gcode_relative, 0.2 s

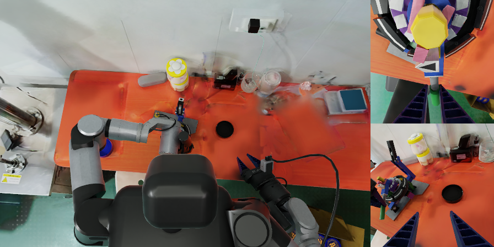R 226 -279 214, 82 42 -39, 32 -90 -29, 50. L 261 -25 118, 3 -13 -99, 29 -95 14, 20. Camera 41 -34 1244, 31 0 -95, -1 -100 0

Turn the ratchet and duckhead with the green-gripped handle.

T1 G91 G1 X0.0 Y0.0 Z0.0 A0.0 B0.0 C0.0 S50.4
T2 G91 G1 X-3.3 Y14.4 Z-1.5 A1.5 B-0.3 C-8.7 S18.8
